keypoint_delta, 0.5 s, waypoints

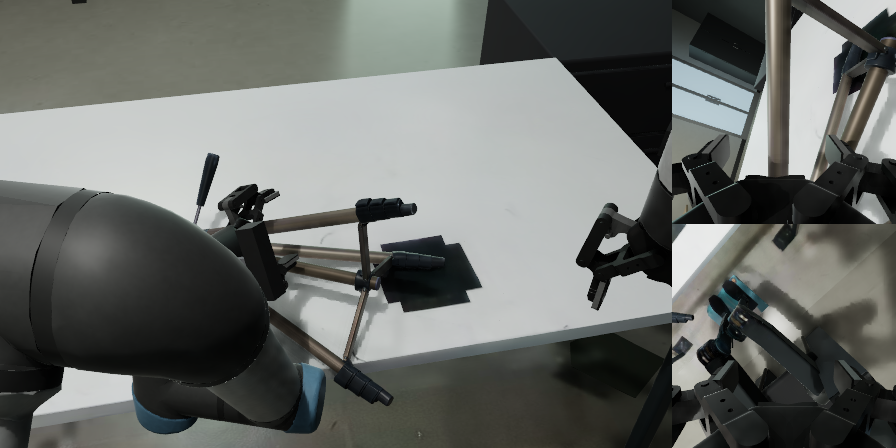R 280 490 451, -1 100 2, 84 2 -54, 85. L -75 657 777, 47 27 84, 27 86 -43, 85. Camera 804, 0 64 77, 100 0 0

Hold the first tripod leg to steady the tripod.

R500500500 L500500500488462519512539481
